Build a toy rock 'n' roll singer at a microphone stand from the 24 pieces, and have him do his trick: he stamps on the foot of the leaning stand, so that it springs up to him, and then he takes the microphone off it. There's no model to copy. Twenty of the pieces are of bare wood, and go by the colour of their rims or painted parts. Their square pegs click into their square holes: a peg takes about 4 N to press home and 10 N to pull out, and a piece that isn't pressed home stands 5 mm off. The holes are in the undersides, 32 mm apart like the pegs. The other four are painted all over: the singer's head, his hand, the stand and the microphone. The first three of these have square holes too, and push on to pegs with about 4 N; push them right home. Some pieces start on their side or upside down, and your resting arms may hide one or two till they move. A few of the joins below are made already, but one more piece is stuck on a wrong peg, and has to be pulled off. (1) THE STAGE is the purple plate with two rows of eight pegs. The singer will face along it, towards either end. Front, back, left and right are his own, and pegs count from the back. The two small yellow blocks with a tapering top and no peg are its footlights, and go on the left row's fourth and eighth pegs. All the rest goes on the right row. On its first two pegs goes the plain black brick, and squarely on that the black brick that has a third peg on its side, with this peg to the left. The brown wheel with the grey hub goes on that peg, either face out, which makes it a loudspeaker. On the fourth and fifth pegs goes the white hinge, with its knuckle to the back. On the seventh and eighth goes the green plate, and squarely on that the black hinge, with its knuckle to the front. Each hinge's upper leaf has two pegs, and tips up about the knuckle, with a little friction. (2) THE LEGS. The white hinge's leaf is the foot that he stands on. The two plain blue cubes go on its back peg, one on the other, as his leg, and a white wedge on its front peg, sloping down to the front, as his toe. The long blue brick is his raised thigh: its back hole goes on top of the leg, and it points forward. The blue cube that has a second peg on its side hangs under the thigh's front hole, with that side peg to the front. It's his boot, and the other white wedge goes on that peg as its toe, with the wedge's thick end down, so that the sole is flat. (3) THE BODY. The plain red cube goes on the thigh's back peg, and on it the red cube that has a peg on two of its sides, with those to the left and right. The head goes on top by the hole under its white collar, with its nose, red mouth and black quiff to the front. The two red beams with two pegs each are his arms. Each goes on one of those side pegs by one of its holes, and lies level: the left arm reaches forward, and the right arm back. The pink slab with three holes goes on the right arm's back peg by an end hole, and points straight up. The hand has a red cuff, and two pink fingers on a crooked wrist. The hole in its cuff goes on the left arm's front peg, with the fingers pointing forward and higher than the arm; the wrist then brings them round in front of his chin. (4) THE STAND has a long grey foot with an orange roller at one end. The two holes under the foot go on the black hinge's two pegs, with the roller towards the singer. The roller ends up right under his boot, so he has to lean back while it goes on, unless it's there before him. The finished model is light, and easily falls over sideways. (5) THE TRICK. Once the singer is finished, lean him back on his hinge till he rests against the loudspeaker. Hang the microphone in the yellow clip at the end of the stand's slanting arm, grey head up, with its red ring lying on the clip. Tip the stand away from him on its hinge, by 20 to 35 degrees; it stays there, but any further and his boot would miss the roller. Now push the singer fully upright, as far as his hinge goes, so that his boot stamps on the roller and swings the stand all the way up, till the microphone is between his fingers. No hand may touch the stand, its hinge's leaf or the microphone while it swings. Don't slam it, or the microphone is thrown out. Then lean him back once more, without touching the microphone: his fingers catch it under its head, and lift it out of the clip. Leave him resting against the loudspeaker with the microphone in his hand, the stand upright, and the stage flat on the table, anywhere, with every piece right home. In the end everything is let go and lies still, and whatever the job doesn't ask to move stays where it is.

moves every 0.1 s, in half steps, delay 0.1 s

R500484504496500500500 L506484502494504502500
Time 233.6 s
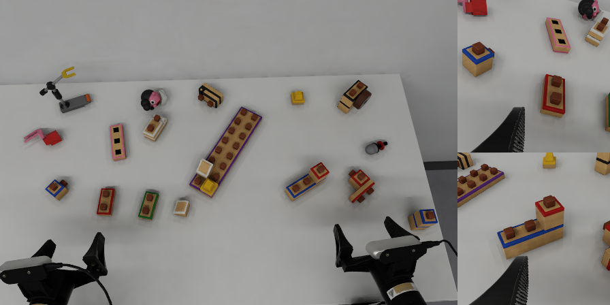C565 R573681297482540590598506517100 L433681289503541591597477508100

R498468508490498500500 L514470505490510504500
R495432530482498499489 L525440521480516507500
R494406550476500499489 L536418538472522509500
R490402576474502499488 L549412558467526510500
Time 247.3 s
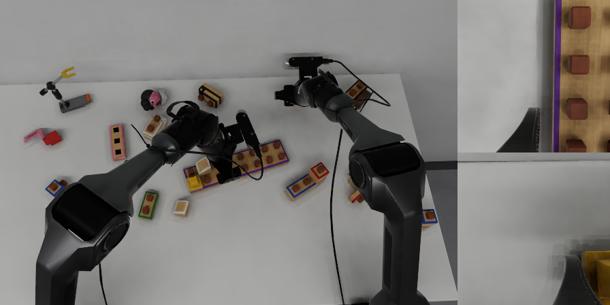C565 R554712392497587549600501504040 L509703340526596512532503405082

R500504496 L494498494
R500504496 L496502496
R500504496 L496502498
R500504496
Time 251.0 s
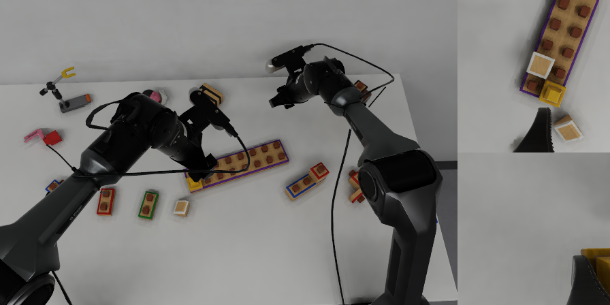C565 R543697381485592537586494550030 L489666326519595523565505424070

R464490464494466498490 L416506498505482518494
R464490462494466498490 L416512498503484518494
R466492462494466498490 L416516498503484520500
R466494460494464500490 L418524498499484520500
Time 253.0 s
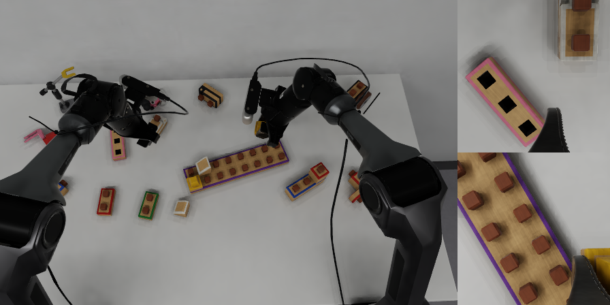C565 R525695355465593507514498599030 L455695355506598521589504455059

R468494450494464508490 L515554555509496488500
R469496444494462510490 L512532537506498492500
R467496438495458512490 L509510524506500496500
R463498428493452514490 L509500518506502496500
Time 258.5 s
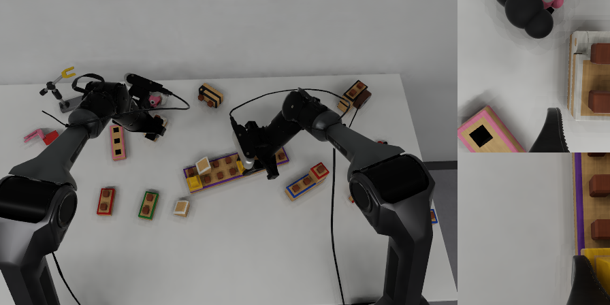C565 R515706336453587482466501594031 L457702362511596525590501457059

R511504513
R511504513
R509504512502502496490
R500504500500500498490
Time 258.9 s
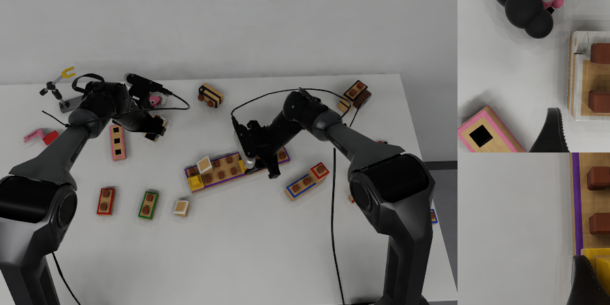C565 R517707337455588483467501594031 L457702362511596525590501457059

R495508488498496500490
R495520484496496498490
R499530484494496498490
R503540482492496496490
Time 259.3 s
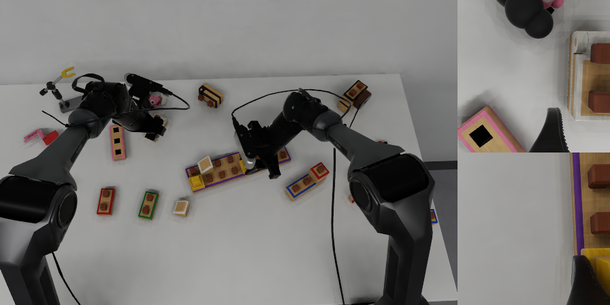C565 R517708337455588484467501595031 L457702362511596525590501457059

R507550478490496494490
R509552476488496493490
R511556473486496491490
R509554472486496493490
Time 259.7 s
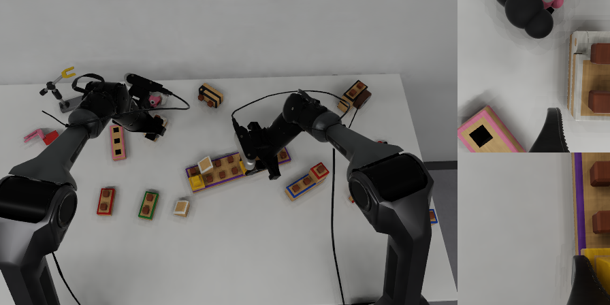C565 R517709337455588483467501594030 L457702362511596525590501457059

R509552472486496493490
R503534480490498496490
R497516488494498498490
R494506494496500502490
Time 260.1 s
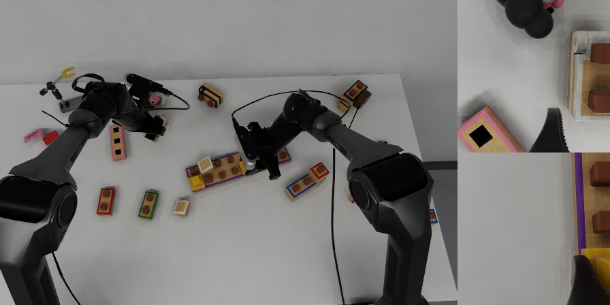C565 R517709337455588483467501594030 L457702362511596525590501457059

R494496500498502504490
R494498500
R494500500
R492500500
R492500498
R492500498
R492500500
R492500500
R492500498
R492500500
R492500500
R492500500
R492500500
R494500498
R496500500 L508520502
R500500500500500500490 L516542505498498500500
R500500498500500500514 L517556511
L517560511
R506484502 L514538509
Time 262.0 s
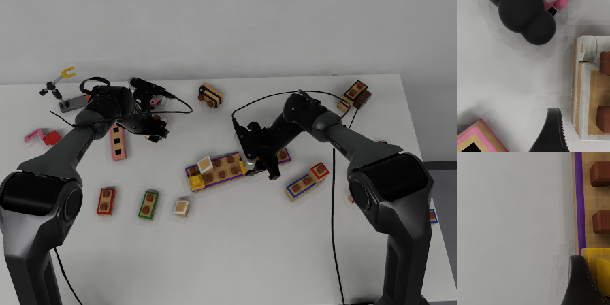C565 R517709337455588483467501594043 L458710363511597524590501457059

R508470504502498500491 L510516506
R510460504502498500491 L508500502
R512454507502498500495 L506496500
R512456509 L506498500
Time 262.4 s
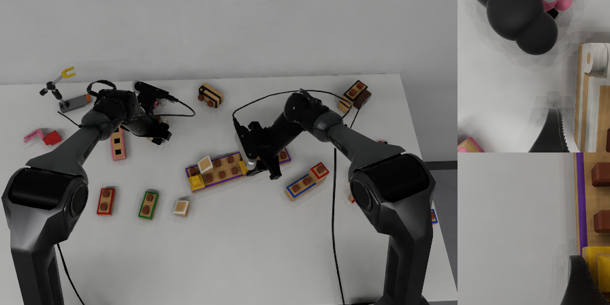C565 R518707337455588483467501594035 L459712364510597524590501457059

R514464509 L506498500
R516470507 L506498500
R518472507 L506498498
R514474507 L506500498
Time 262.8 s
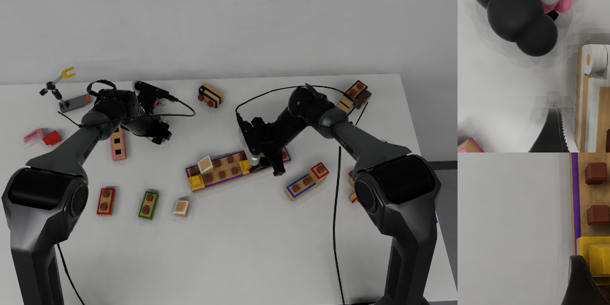C565 R520704338455588483467502594034 L459712364511597524590501457059

R510478504 L500500500
R506480504 L492500500500500502500
R504482504 L492500500
R504482504 L494500500
R504482504
R504482504
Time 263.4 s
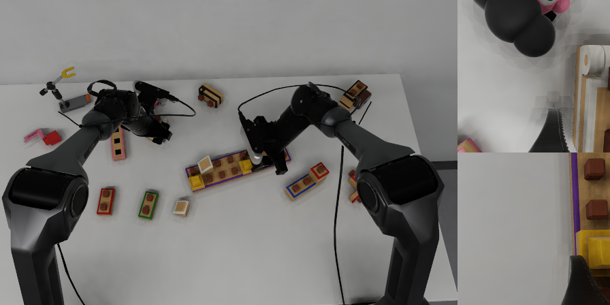C565 R520703338455588483467502594034 L459712364511596524590501457059

R504486504
R502492502
hold
hold
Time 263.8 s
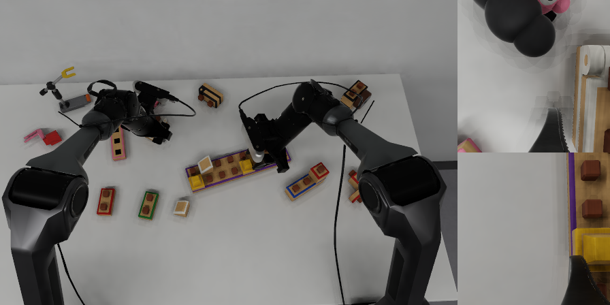C565 R521702339455588483467501594034 L459712364510597524590501457059

hold
L498500500500500500461
L498500500500500500461
L500500500500500500476
L500500498500500500489
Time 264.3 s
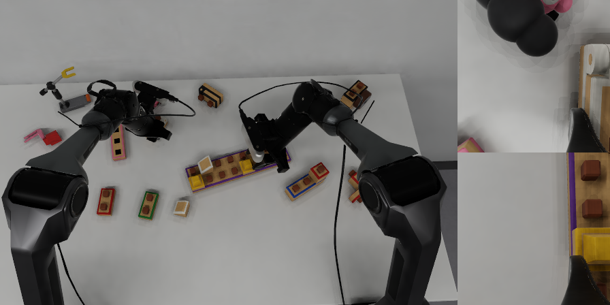C565 R521701338455588483466501594034 L459712364510597524590501457031

L500500498500500500489
L500500500500500500489
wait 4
R506494496496506498500
R510488490494510498500
R514478493492524496500
R516474495490536494500
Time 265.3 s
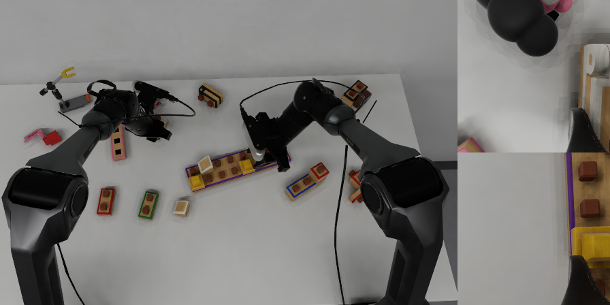C565 R521699339455588485471502596034 L459712364510597524590501457031

R514474491488544493500 L498478498
R511476486488546493500 L496458498502500502490
R511478486488546493504 L504432494502502502490
R511478486488546493500 L512412493502504500490
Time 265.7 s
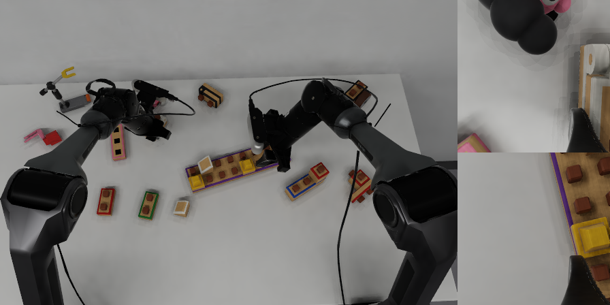C565 R524693337455589490495508600036 L458708364509597524590502457031

R509482488490542496500 L539418488500514500490
R508486490492538496500 L563434481500524500490
R508488492492534498500 L579446476498532500490
R504496494494522498500 L557466481498526500490
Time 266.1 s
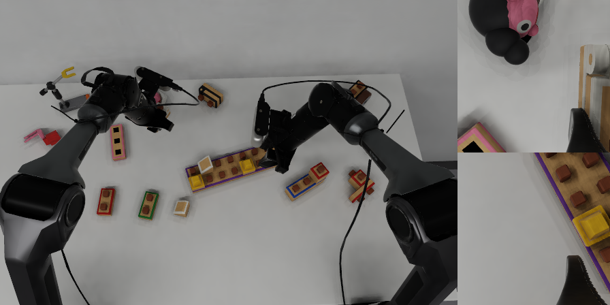C565 R526688336456590495517514598038 L465697363511596524586503448031

R504496492494524498500 L559476479496528500490
R506492490494530498500 L571484473496532500490
R506492490494528500500 L569490473496530500490
R504490490494530500505 L580492468496534500490
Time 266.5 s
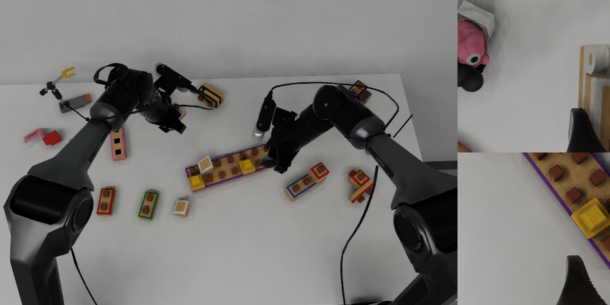C565 R527686335456590499532517593038 L475693361514596522576504435031

R507490488492532500505 L582492466496536500490
R506492490492530500500 L574490468496532500490
R505492488492532500500 L576490464496534500490
R507492488494534502500 L578492460498536500490
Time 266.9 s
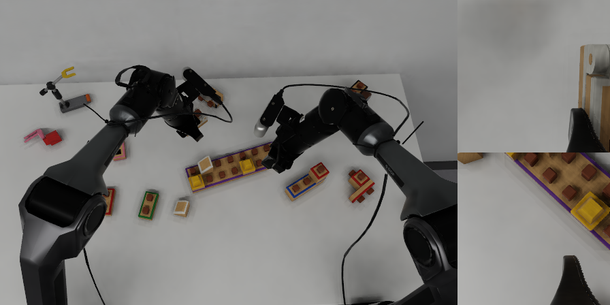C565 R529683333456590502546520586042 L487692357517597519564504423031

R504492490494530502500 L570494463498532500490
R506492490494530502500 L574500460498534500490
R507492488494532502500 L576506456496536500490
R507494488494530502500 L568508457496534500490
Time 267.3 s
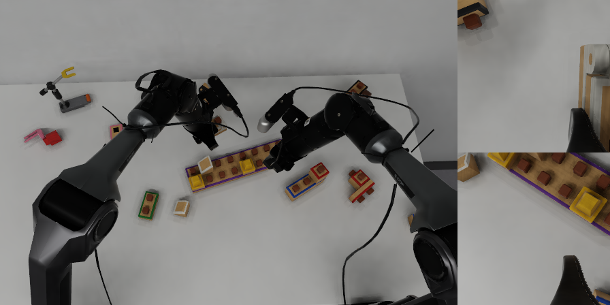C565 R530680331456590506560524576042 L498691352520597517548505412031

R507492488494532502505 L558532463496528500490
R507492488494534504505 L548556468498522500490
R504494490494530504500 L535558478498516498490
R507494488494534504500 L531554481496510496490
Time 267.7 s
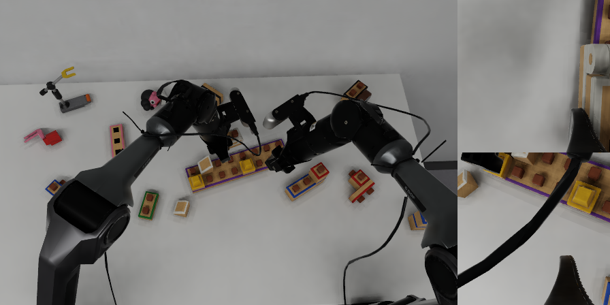C565 R532677330456589511573528563047 L506698347521597513536505407031

R509490486492538506500 L529544483496506494490
R511488485492542508500 L523528485496504494490
R513488485492544508500 L519516489
R513490485492546510500 L512508491
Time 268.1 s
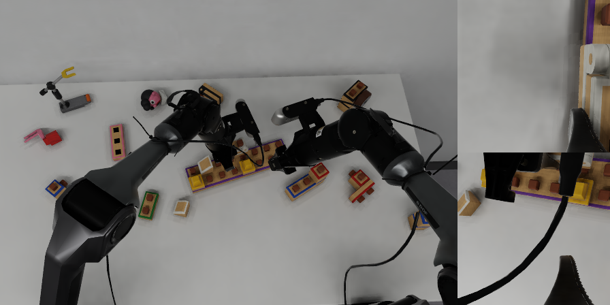C565 R534674327456589516583533544047 L508703346523597511534503406031

R513490485492546510500 L510504492
R513492485492546510500 L510504492
R513492485491544512500 L510504492
R513494485491544512500 L510504492
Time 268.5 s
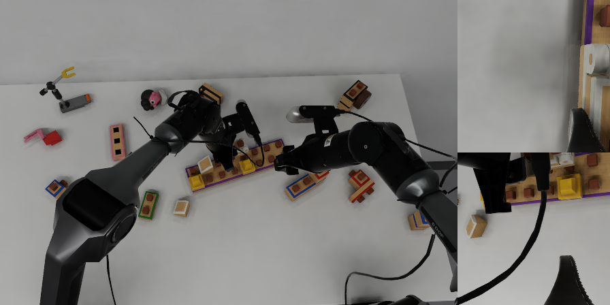C565 R537671324457587523590539519047 L508703346523597511534503406031

R511494485491544514500 L510504492
R506498490494530510500 L510504492
R506498490494528508500 L508502492
R506500490496526508500 L504502494
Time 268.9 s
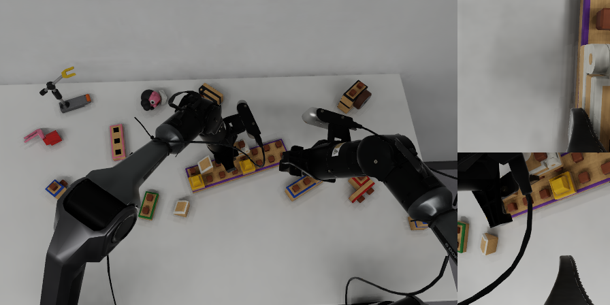C565 R539669321457586527589545499047 L509703345524597511533502406031

R508500490496528508500
R508500492496526510500
R508500492496526510500
R508500490496526510500
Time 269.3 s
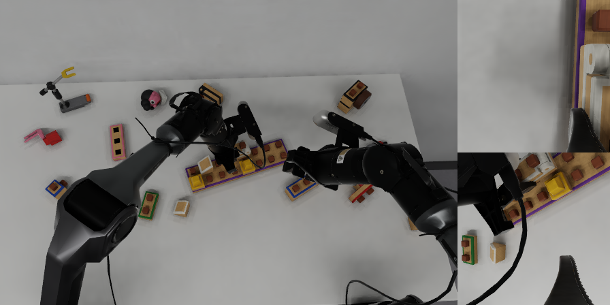C565 R541668319457585531586549484047 L509703345524597510533502406031

R504502494498520508500
R502504500500512504500
R500506502
R500506504
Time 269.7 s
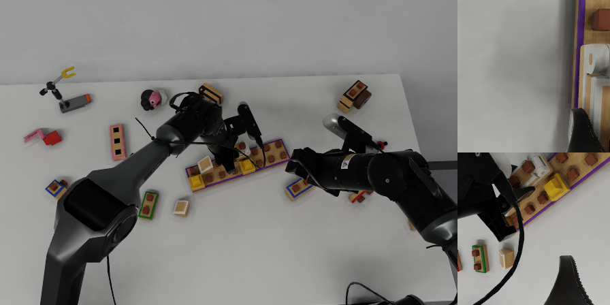C565 R542667318457584533582552475047 L509703345524597510533502406031

R498508502
R498508502
R498506502
R498506502
R498506502
R498506502
R498508502
R498506502
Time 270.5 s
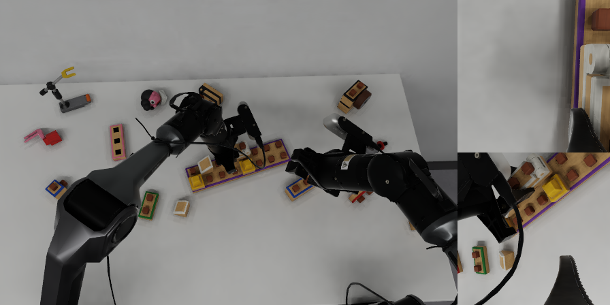C565 R541668318457584534582552475047 L509703345524597510533502406031

R500504502
hold
hold
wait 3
L502504500
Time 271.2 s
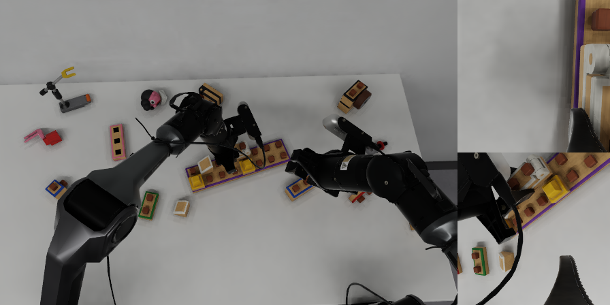C565 R541668318457584534582552476047 L509703345524597510533502406031

L504510498
L504512498
L502512498
L500512500
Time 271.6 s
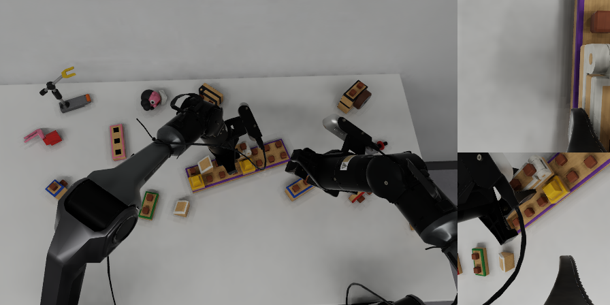C565 R541668319457584534582552476047 L510704345524596511533502406031

L500514500
L500516500
L500514500
L498514498
